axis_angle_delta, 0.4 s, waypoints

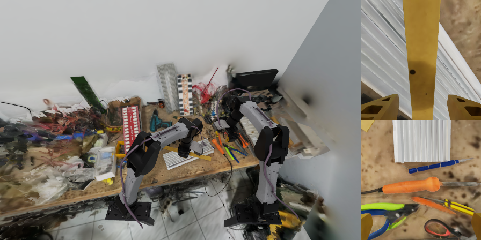R 388 -180 128, -13 31 -94, 92 39 0, 94. L 299 37 71, 0 1 -100, -97 25 1, 44. Camera -103 52 866, 62 2 -78, 2 -100 0

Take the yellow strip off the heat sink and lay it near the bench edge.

right position: 0.0 0.0 0.0
left position: -0.1 0.0 -1.7; rotation: 0.45 0.70 -0.56 0.8; gripper: 4.4
